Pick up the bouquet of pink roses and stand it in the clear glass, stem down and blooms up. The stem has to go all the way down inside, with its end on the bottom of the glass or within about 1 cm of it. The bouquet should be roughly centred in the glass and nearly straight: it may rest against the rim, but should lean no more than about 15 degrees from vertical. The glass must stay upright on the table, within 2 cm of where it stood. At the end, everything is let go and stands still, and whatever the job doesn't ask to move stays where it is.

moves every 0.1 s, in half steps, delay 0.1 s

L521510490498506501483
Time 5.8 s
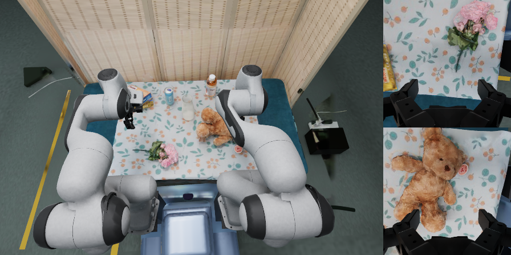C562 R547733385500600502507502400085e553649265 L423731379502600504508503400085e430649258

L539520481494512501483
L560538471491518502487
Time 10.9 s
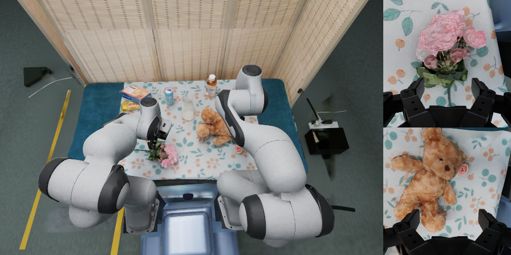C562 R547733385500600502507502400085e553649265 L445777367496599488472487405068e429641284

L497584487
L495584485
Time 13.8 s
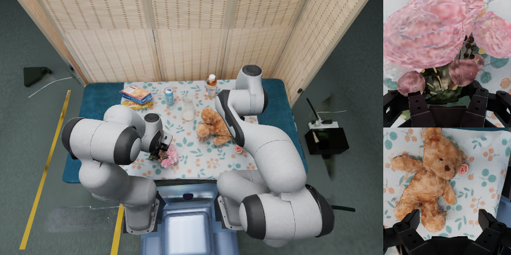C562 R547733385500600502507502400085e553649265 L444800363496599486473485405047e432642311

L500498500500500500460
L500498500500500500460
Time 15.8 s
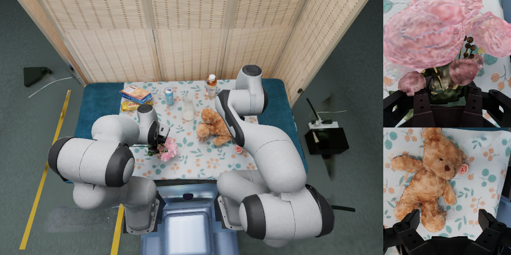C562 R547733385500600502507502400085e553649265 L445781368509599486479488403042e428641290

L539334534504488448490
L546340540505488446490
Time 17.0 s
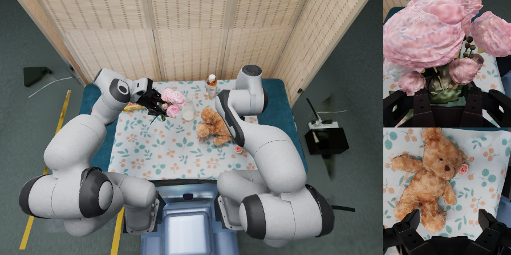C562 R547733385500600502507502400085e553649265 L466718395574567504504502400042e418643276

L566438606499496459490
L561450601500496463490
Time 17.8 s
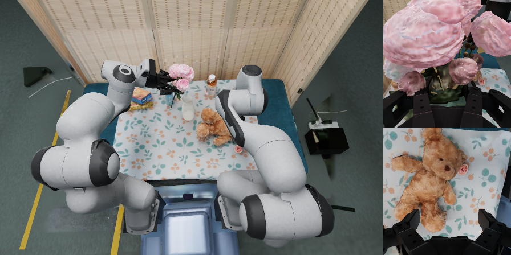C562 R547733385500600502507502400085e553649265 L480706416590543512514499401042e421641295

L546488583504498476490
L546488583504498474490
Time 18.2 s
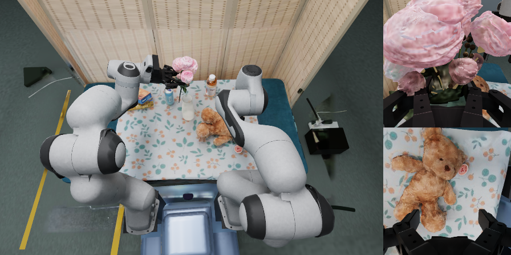C562 R547733385500600502507502400085e553649265 L486704425593533515517498401042e423641303

L528496556505502489490
L524496549504504491490
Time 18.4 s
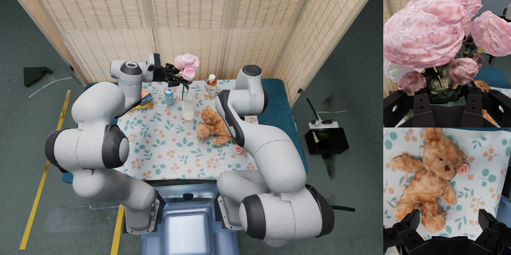C562 R547733385500600502507502400085e553649265 L487705428594531516518497402042e425641306

L522494544506504493490
L521496540506504493490
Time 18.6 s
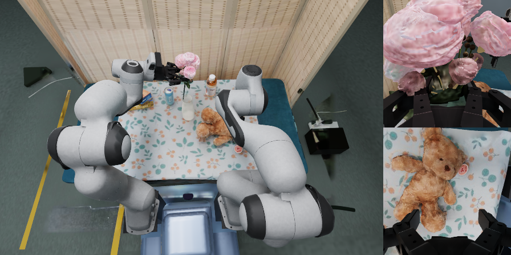C562 R547733385500600502507502400085e553649265 L488704430594530516518497402042e426642309

L522498538505504495490
L522498536505504495490
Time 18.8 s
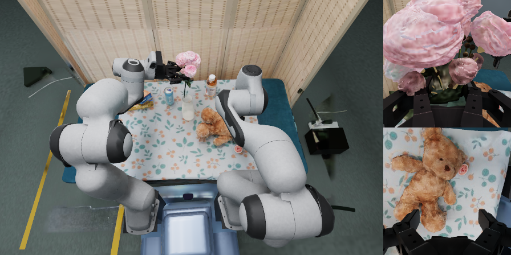C562 R547733385500600502507502400085e553649265 L489704431594530516518497402042e426642310

L522498536505504495490
L520498536505502495490
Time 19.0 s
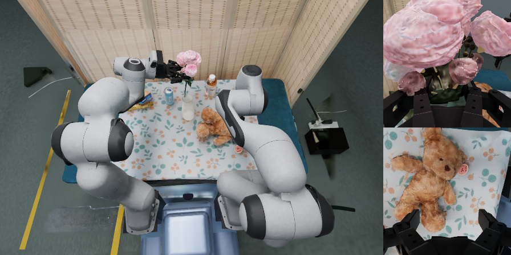C562 R547733385500600502507502400085e553649265 L490704433594530516517498402042e427642311

L518498529503502495490
L515498524503502495490
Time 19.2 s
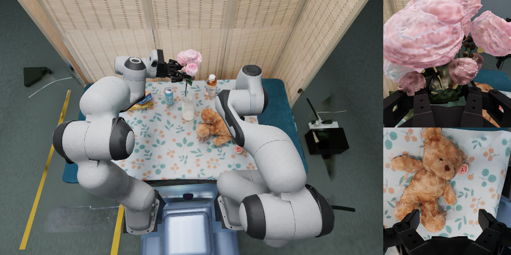C562 R547733385500600502507502400085e553649265 L490704434594530516518498402042e427642312

L513498522503502495490
L512498519503502495490
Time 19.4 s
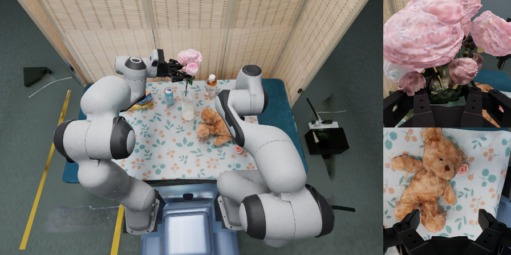C562 R547733385500600502507502400085e553649265 L491705434594530516518498402042e427642312

L512498517503504495490
L511498515505504495490
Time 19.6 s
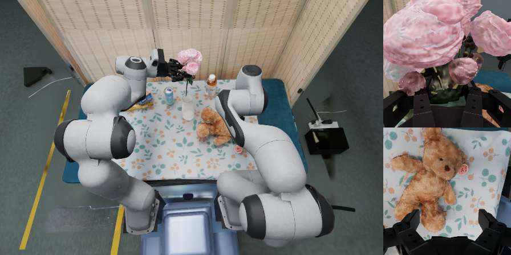C562 R547733385500600502507502400085e553649265 L492704435594529516517498402042e428643314

L506500512
L503502507
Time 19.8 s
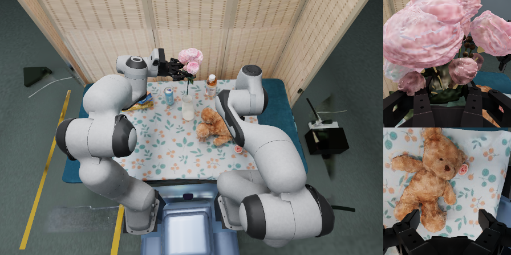C562 R547733385500600502507502400085e553649265 L492704436595528515516499401042e428643315

L498500501
hold
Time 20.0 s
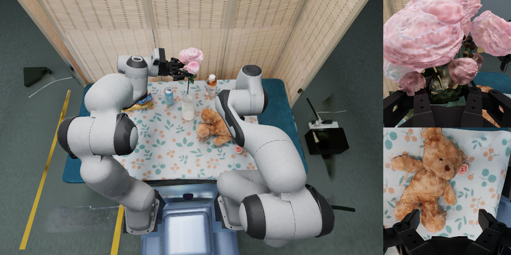C562 R547733385500600502507502400085e553649265 L492705437595527515516499401042e429643316

L497496497
L499496496
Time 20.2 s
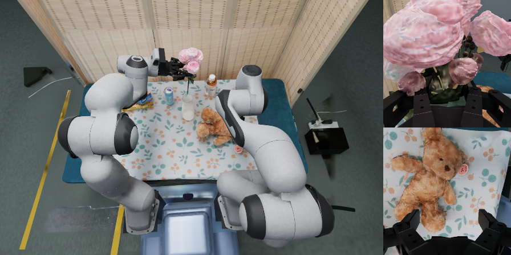C562 R547733385500600502507502400085e553649265 L492705437595527515516499401042e429643316

L501498496
L501498496
L501498496
L499498496
L499498496
L499498496
L499498496
L499498496
L499500496
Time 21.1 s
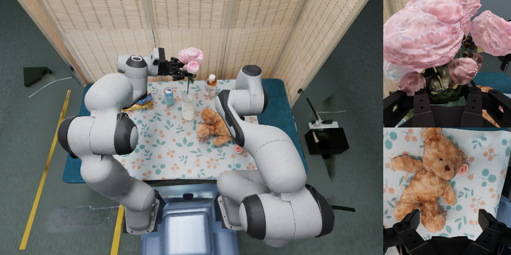C562 R547733385500600502507502400085e553649265 L492704437595527515516500401042e429643316

L499500496
L499502496
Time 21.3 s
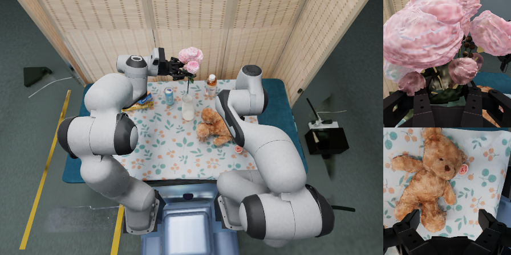C562 R547733385500600502507502400085e553649265 L492704437595527515516500401042e429643316

L499504496
L499504496
hold
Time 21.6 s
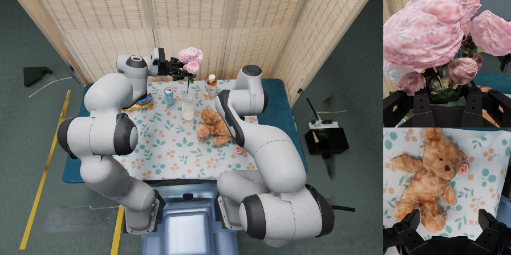C562 R547733385500600502507502400085e553649265 L492704436595527515516499401042e428643315

hold
hold
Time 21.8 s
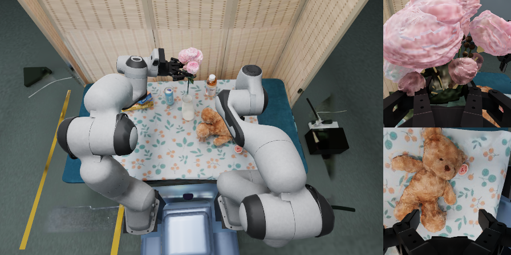C562 R547733385500600502507502400085e553649265 L492704436595527515516499401042e428643315

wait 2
L499520504501498502490
L499540506503498503490
L499570506
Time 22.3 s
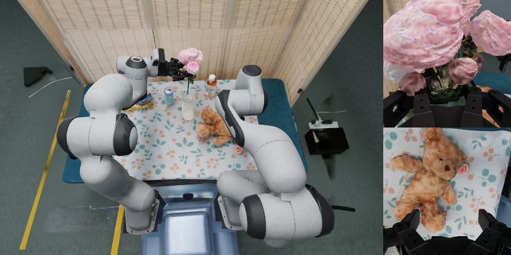C562 R547733385500600502507502400085e553649265 L492705436595527515516499401042e428643315

L498592508
L499590512
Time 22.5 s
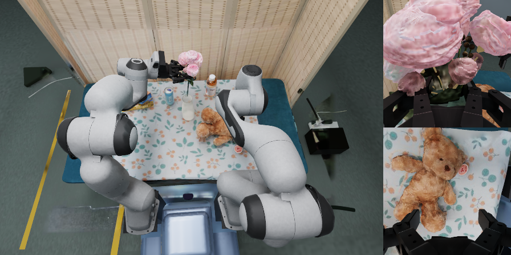C562 R547733385500600502507502400085e553649265 L492710435595527515516500401042e429643316

L497598514
L493600513
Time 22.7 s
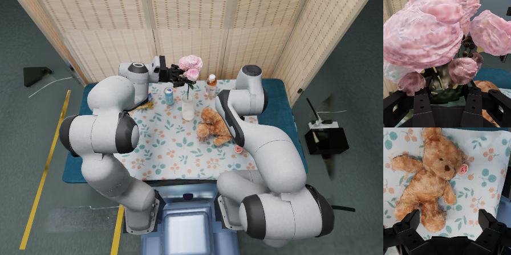C562 R547733385500600502507502400085e553649265 L492717434595528515516500401042e430644318

L491594512
L488598509
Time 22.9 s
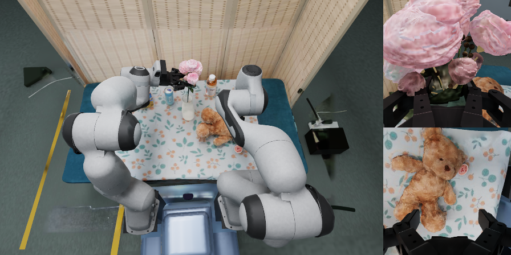C562 R547733385500600502507502400085e553649265 L492723434595528515516500401042e431645321

L486598505
L487592503
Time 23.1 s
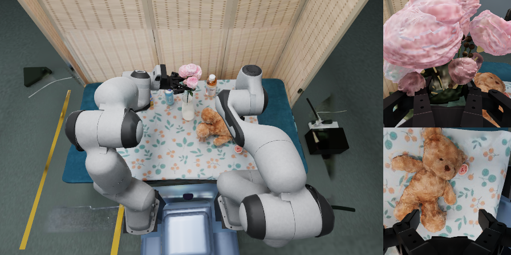C562 R547733385500600502507502400085e553649265 L491730433594529516517500401042e431646323

L487590501
L489584502
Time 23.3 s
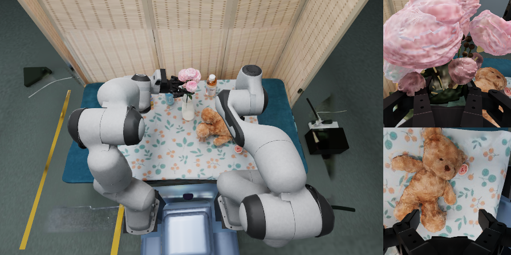C562 R547733385500600502507502400085e553649265 L490737433594529517517500402042e432647326

L492574500
L493558503
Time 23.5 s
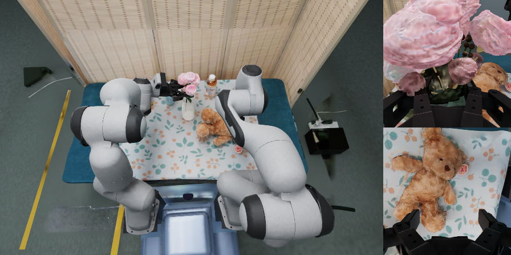C562 R547733385500600502507502400085e553649265 L488743432594530517517500402041e433648329

L497550505
L499542506
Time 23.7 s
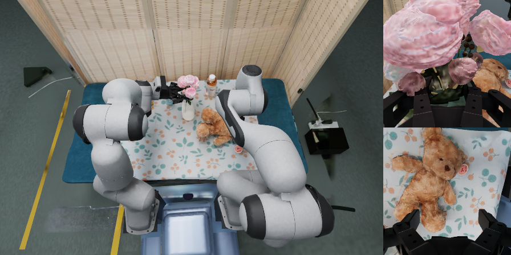C562 R547733385500600502507502400085e553649265 L488746431594530517517500402041e433649330

L499536506
L499532506
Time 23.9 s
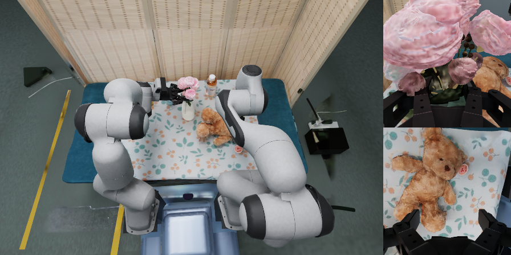C562 R547733385500600502507502400085e553649265 L488748431594530517517500402041e434649331

L498530508
L500524508
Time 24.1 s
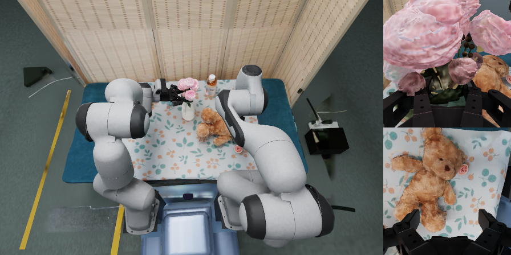C562 R547733385500600502507502400085e553649265 L488750431594530517517501402041e434650332

L500524508
L500524508
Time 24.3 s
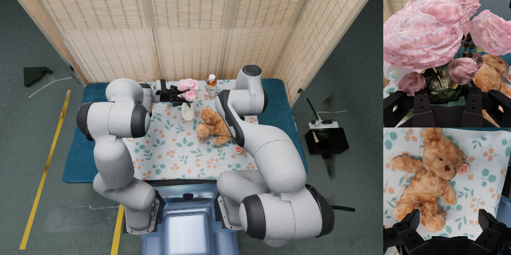C562 R547733385500600502507502400085e553649265 L488751431594530517517500402041e434650333

L500524508
L500520510
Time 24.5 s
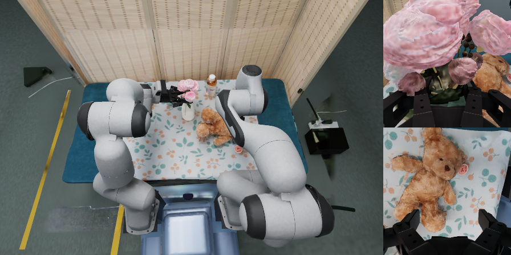C562 R547733385500600502507502400085e553649265 L488752431594530517517501402041e434651334

L500516510
L502510511
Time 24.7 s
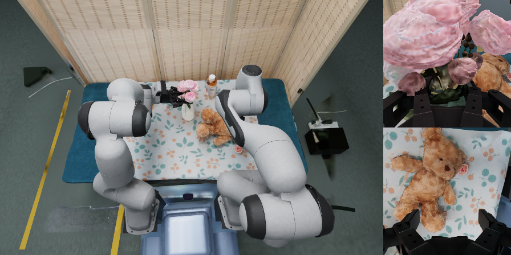C562 R547733385500600502507502400085e553649265 L488753431594530517517500402041e435651334

L502508511
L502508511
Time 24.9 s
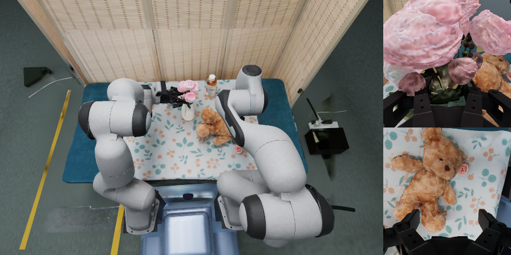C562 R547733385500600502507502400085e553649265 L488753431594529517517501402041e435651335

L502508511
L502506511
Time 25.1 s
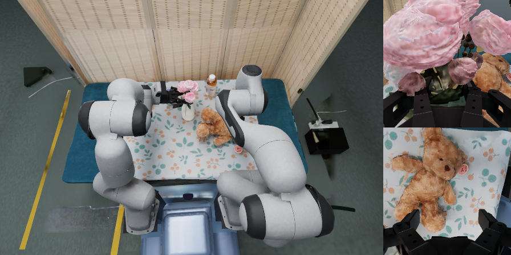C562 R547733385500600502507502400085e553649265 L488754431594528517517501401041e435652335

L502504511
L503500507
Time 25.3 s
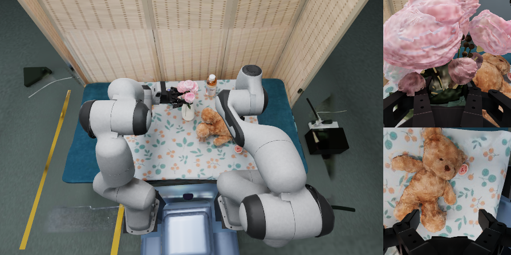C562 R547733385500600502507502400085e553649265 L488754432595528516517501401041e435652337

L501500504
hold
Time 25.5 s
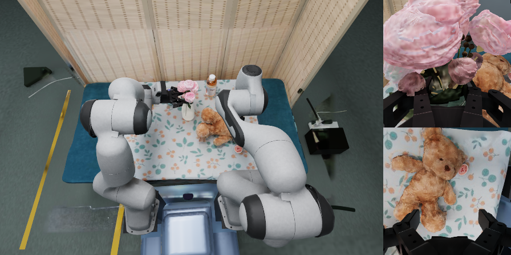C562 R547733385500600502507502400085e553649265 L488754432595528516517501401041e435652337

hold
hold
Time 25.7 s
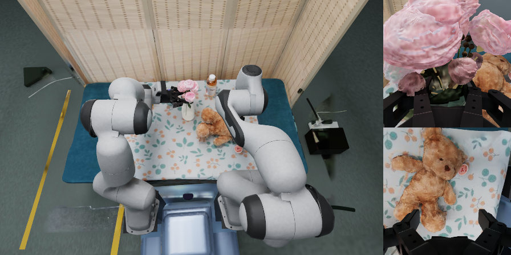C562 R547733385500600502507502400085e553649265 L488754432595528516517501401041e435653337

hold
L499500498500500502514
L499500498500500502514
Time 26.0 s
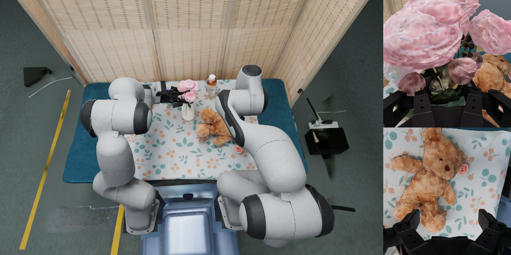C562 R547733385500600502507502400085e553649265 L488754432595528516517501401041e435653337

L499500498500500502514
L499500498500500502508
